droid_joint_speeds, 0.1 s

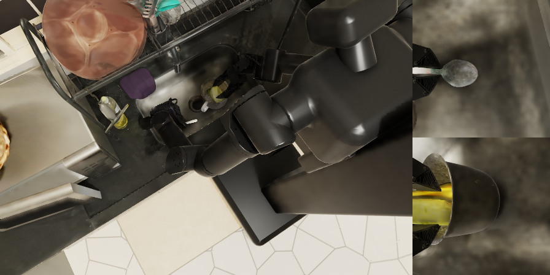R joints -13 -8 49 -84 -161 -35 -39, 334 114 -10, 12 63 -77, -98 20 1, 46. L joints -10 32 -19 -58 132 22 61, 312 311 -101, -7 -27 -96, 97 -25 0, 10. Camera -89 431 1216, 21 -13 -97, -52 -85 0

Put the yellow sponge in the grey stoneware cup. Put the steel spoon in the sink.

[-0.01, 0.01, 0.00, 0.02, 0.00, 0.01, 0.00, 0.94, -0.02, 0.00, -0.01, 0.02, 0.00, 0.01, 0.00, 1.00]
